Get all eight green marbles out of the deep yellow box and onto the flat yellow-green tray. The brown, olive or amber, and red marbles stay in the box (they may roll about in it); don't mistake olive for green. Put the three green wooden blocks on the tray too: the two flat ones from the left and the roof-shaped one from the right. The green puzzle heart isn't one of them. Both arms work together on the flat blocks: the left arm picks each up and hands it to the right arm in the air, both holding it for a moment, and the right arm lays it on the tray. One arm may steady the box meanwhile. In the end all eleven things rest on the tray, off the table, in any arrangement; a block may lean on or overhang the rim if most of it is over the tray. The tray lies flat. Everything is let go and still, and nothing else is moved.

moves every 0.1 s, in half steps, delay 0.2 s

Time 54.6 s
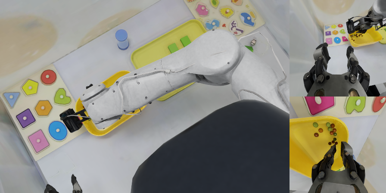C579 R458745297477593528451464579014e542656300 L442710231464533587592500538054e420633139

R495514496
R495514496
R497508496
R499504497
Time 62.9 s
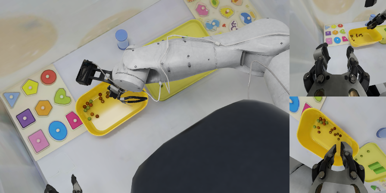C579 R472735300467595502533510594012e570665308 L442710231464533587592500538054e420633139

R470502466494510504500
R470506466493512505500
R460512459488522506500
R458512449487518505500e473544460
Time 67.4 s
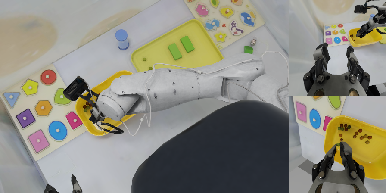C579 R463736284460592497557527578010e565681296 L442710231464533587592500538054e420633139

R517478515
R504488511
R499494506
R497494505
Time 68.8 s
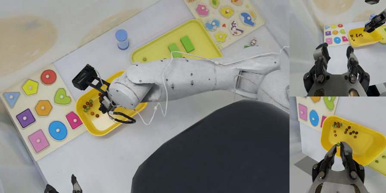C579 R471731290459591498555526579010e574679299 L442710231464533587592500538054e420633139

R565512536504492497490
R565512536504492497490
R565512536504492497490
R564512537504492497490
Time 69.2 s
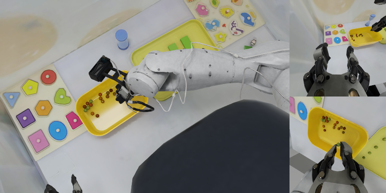C579 R483733298461592498550523583010e586677302 L442710231464533587592500538054e420633139

R564512537505494498490
R564512537505494498490
R563514535504492497490
R562516537504494497490e552492489
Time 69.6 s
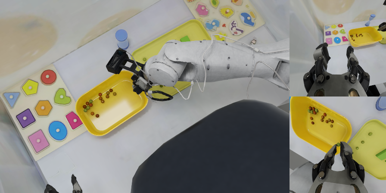C579 R496735306462593500546519587010e598673302 L442710231464533587592500538054e420633139

R562520537504494497490e549492486
R564524533502492496490
R561534534504492497490
R557542534506492496490
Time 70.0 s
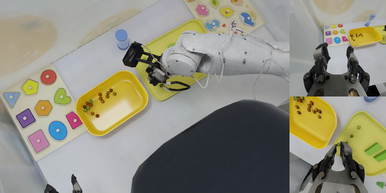C579 R508738313463593500540516590010e608671301 L442710231464533587592500538054e420633139

R557546529504492495490
R542550518
R532556513
R519546502
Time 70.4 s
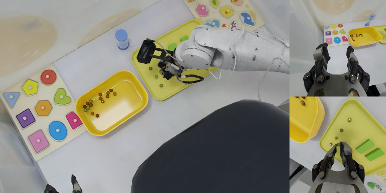C579 R517745320464593501536512593010e613668299 L442710231464533587592500538054e420633139

R512536499
R503520495500500500514
R503510495498500499511
R503506495498498499508
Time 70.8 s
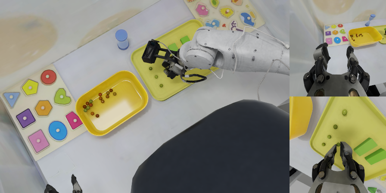C579 R520751321465594502536512593012e614669298 L442710231464533587592500538054e420633139

R501504494
R500504496
R502504496
R497478496499504502500
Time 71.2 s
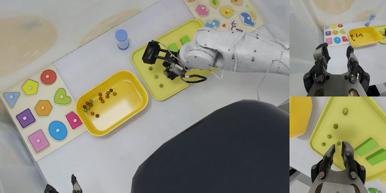C579 R520752320465594501535512593020e614669298 L442710231464533587592500538054e420633139

R492452494501506503500
R465430485502510505500
R440420478501512507500e481514502
R426440469500508509491e464526501
R426464469500506509491
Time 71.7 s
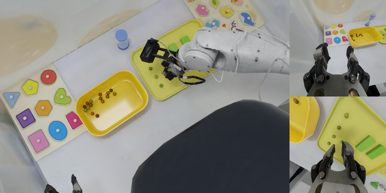C579 R515740317464593504542513590020e613669299 L442710231464533587592500538054e420633139

R436478467498506504494
R433482468500506504500
R429488468
R431494467499504502500
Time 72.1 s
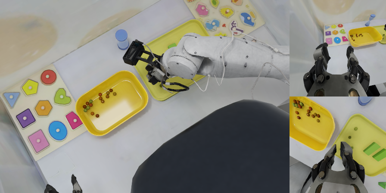C579 R501735312460591506547515587012e603674299 L442710231464533587592500538054e420633139

R432496470501506503500
R432498470500504504500
R433500468500504504500
R432500470501506503500
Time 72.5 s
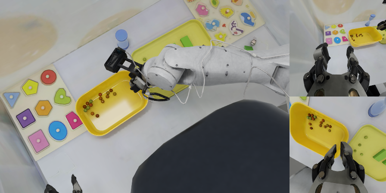C579 R487734305459591507550516585012e591679299 L442710231464533587592500538054e420633139

R431500467499504502500
R431498469499504502500
R434504471501506503500e437522474
R432508470500504504500e440524469
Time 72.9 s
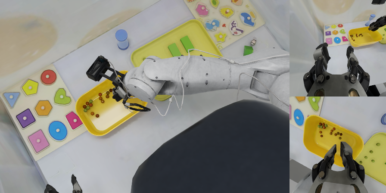C579 R474734299457590509553517583012e579682297 L442710231464533587592500538054e420633139

R435512464498506504500
R440520473498508504500
R449526473499506502500
R462528477499506502500
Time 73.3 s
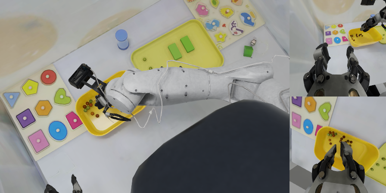C579 R460736293455588512556518581012e567686291 L442710231464533587592500538054e420633139

R467522480e472520462
R479518488e480518468
R489518490
R493520497
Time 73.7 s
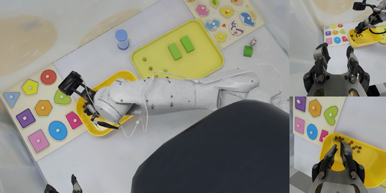C579 R453741290455588513558518580012e561688286 L442710231464533587592500538054e420633139

R495518497
R495516497
R495514497
R496514498
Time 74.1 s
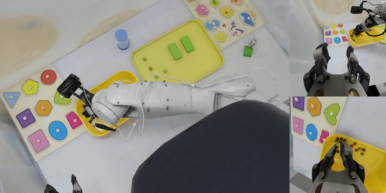C579 R452744289455588513558518579012e559689283 L442710231464533587592500538054e420633139

R495514497e497512479
R496512498e497512479
R500508496
hold
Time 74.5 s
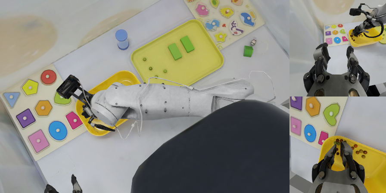C579 R451747289454588513558518580012e558690281 L442710231464533587592500538054e420633139

hold
hold
R501510498
R499520497
R501522498
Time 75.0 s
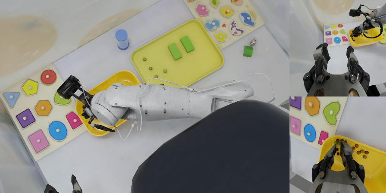C579 R451748289455588513558519579012e558691280 L442710231464533587592500538054e420633139

R501518498
R500512500
R498508499
R498504499
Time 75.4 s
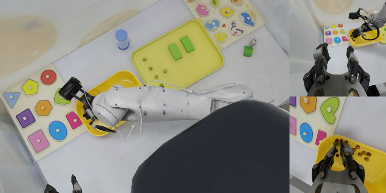C579 R451751289455588513558518579012e558692279 L442710231464533587592500538054e420633139

R498504499
R498502499500502500494
R500500500500502500494
hold
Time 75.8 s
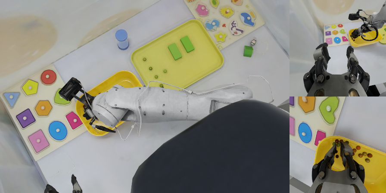C579 R451752289455588513558518579010e558692278 L442710231464534587592500538054e420633139

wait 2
R503480499
R506460501
R523438509
R541428515e541500522
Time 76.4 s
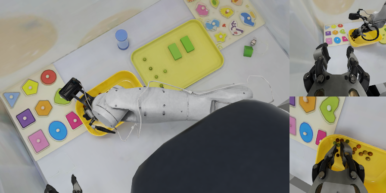C579 R452749288455589512559519579010e560692279 L442710231464534587592500538054e420633139

R555430520e554502521
R563438517
R554454517
R542462514
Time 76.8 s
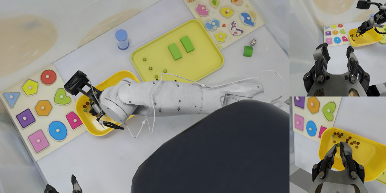C579 R462735291455588513559519579010e567691284 L442710231464534587592500538054e420633139

R523478507
R506492505
hold
hold
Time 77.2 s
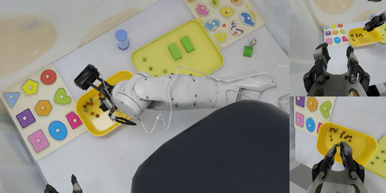C579 R468731292455588513558518579010e574691287 L442710231464534587592500538054e420633139

R519502516
R539504530500498500490
R554508544499496497490
R558510546
R556508545499498497490
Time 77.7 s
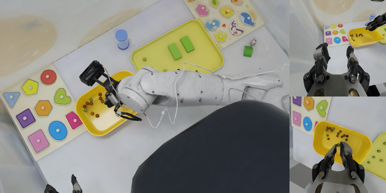C579 R474732297455589511557519580010e579690288 L442710231464534587592500538054e420633139

R555508542500498496490
R556508545500498496490e552476521
R557510543499496497490e552474521
R557508547
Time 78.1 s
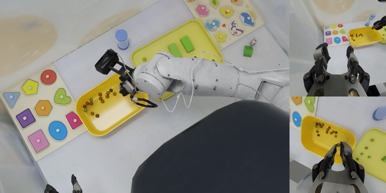C579 R485734305457590509556518581010e589688291 L442710231464534587592500538054e420633139

R557508547501498498490
R557512543500498496490
R556516545
R558520546499498497490
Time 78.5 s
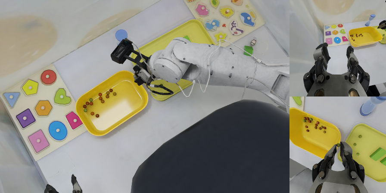C579 R496735314458590508554517583010e599683293 L442710231464534587592500538054e420633139

R559524544500498496490
R553532541500498496490
R551540538498496495490
R546540533498498495490
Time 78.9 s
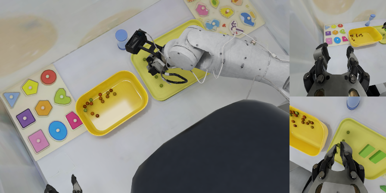C579 R507740323459591507552516584010e606681293 L442710231464534587592500538054e420633139

R534540525
R523544518
R514540507
R508530502
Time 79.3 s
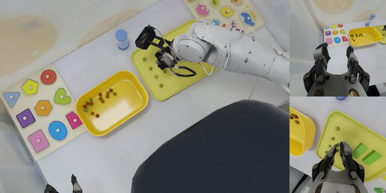C579 R513748328461592506551516585010e609680292 L442710231464534587592500538054e420633139

R502516496498498499514
R500508496500498500511
R499502497500500500508
R499502497
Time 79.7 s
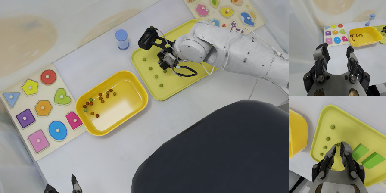C579 R515751329461592506551516584020e609680292 L442710231464534587592500538054e420633139

hold
R499502497
R496476494497508501500
R492450494496516505500
R463428480494524508500
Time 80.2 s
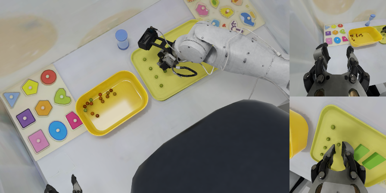C579 R514750328462592506553517583020e609681292 L442710231464534587592500538054e420633139

R445426467494530508500
R429444455493522510491
R431464463496516509491
R437478465497514505495
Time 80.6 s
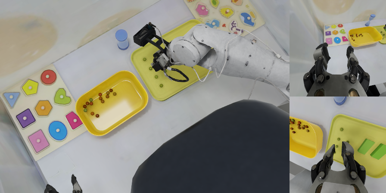C579 R505738322459591509567524570017e606682291 L442710231464534587592500538054e420633139

R459486474498506504500
R458490473498506504500
R448494470498512504500
R434494457496510505500
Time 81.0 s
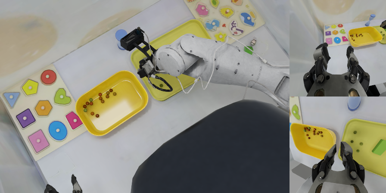C579 R496735317457590512573526564012e598686291 L442710231464534587592500538054e420633139

R460498476498506504500
R459498478498508504500
R449500471496514503500
R435498455496512505500e437530465
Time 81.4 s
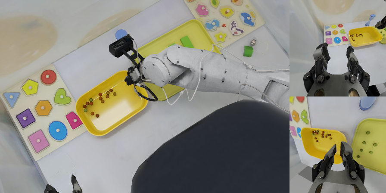C579 R486734311456589513576529558012e590689288 L442710231464534587592500538054e420633139

R460498476499508502500e457524468
R461502470495508502500
R449502471496512503500
R437500461497512505500
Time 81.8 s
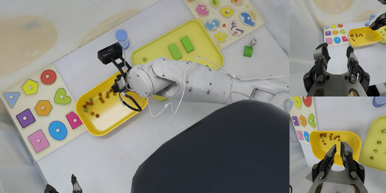C579 R477734304456588514580532551012e580694283 L442710231464534587592500538054e420633139

R461500475498506504500e459518460
R461506475497508501500e456520448
R449512467495514502500
R438512454494514504500
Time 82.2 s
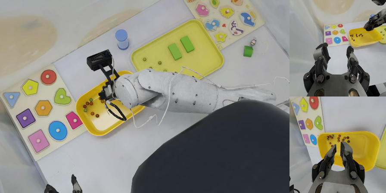C579 R467734299455587517583534545012e571696276 L442710231464534587592500538054e420633139

R464508474496508503500
R468520474494510504500
R465528481496514505500e460506426
R464530469494514504500e456504417
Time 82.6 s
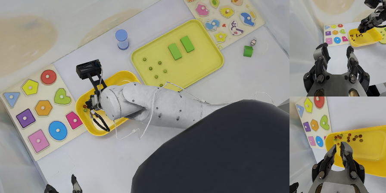C579 R457736293453586519585537538012e561698264 L442710231464534587592500538054e420633139

R471526473493512501500
R481518484496508500500
R490518493e481496460
R495522496e486498460
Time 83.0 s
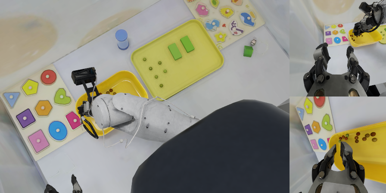C579 R450741288453586520586540530012e555699253 L442710231464534587592500538054e420633139

R499524493
R499520497
R498518499
R497518496
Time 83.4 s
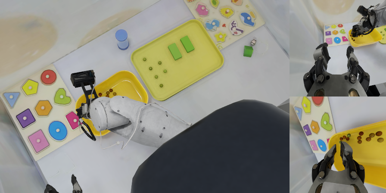C579 R450744287453586520587540530012e553698248 L442710231464534587592500538054e420633139

R497516496e492496480
R499514497e491496482
R499508497
R502504501
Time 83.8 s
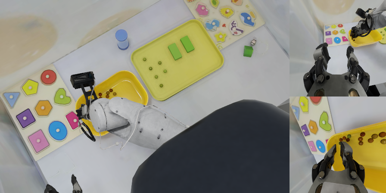C579 R449747286453586520587540530012e552698247 L442710231464534587592500538054e420633139

hold
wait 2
R502512501
R502522501
R502526496
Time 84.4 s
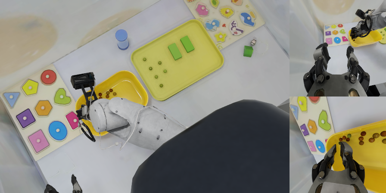C579 R449748287453586520587540530012e551698246 L442710231464534587592500538054e420633139

R501520498
R501514498
R501510498
R501508498
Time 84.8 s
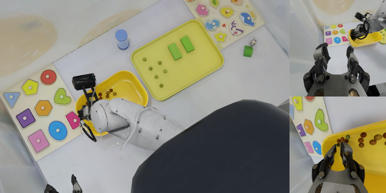C579 R449752287453586520587540530012e551698245 L442710231464534587592500538054e420633139

R501508498
R503506499498500499494
R501504498498500499494
hold
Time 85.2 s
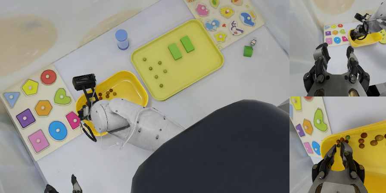C579 R449753287454586520587540529011e551698245 L442710231464534587592500538054e420633139

hold
hold
R504482500
R506460501
R521436512
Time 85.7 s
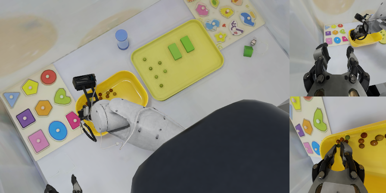C579 R449752286454587518587540529011e552698245 L442710231464534587592500538054e420633139

R538422518
R553424523
R560432522e540514499
R551446518e527510482
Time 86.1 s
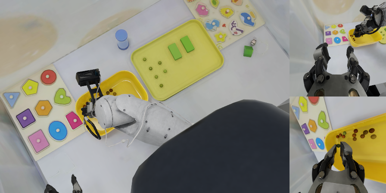C579 R457739288454587518587540528011e557700248 L442710231464534587592500538054e420633139

R541460511
R522478506
R508492506e502502492
Re499500488
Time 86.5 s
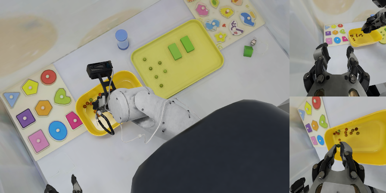C579 R465731291454587519587540529011e561701247 L442710231464534587592500538054e420633139

hold
hold
hold
hold
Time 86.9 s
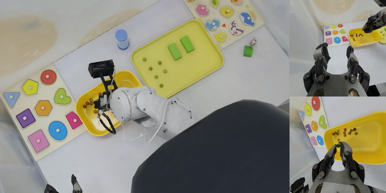C579 R465731291454587519587540529011e562702247 L442710231464534587592500538054e420633139

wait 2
R519502520503494499490
R536506540504488497490
R551510556504486495490
R551506560504486495490e524504525
R553504561505486494490e524502529
